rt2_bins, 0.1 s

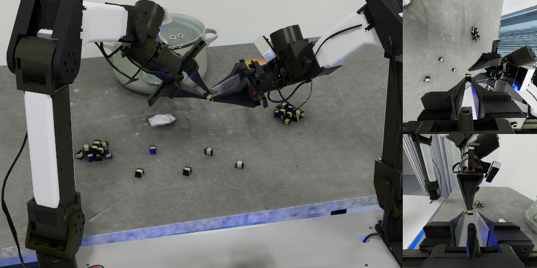R 304 -27 157, -2 97 -23, 100 2 2, 27. L 299 -2 166, 2 -74 -67, 2 -67 74, 12. Camera -756 208 748, 83 -16 -53, -19 -98 0

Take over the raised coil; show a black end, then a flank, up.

0 128 122 130 128 128 128 176 128 130 127 138 128 128 255
